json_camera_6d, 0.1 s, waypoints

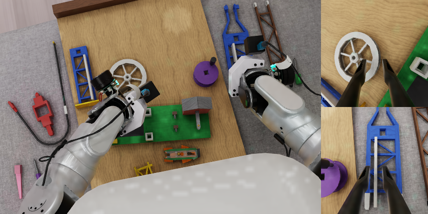R 180 -94 769, -8 -45 89, 99 -12 3, 17. L -60 -31 763, 24 -36 90, 54 82 19, 22. Camera 781, 0 -20 -98
{"right": {"position": [0.180, -0.094, 0.769], "rotation": [-0.090, -0.888, -0.452, 0.992, -0.118, 0.034], "gripper": 0.017}, "left": {"position": [-0.060, -0.031, 0.763], "rotation": [0.808, -0.438, -0.394, 0.537, 0.822, 0.188], "gripper": 0.022}}

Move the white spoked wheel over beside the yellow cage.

{"right": {"position": [0.180, -0.094, 0.769], "rotation": [-0.092, -0.888, -0.451, 0.992, -0.121, 0.034], "gripper": 0.017}, "left": {"position": [-0.059, -0.031, 0.765], "rotation": [0.809, -0.436, -0.394, 0.536, 0.823, 0.188], "gripper": 0.022}}
